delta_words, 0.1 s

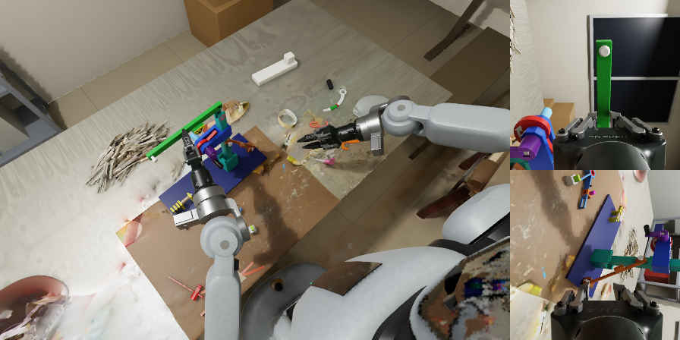R 159 756 461, -83 56 7, -55 -83 7, 38. L -186 594 392, -40 0 92, -2 -100 -1, 20. Camera 960, 0 90 44, 100 0 0

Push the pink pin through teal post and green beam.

R right 15 down 10 away 8 tipaway 8 ccw 3 tipright 3 open 1 L down 5 near 1 tipaway 0 close 20
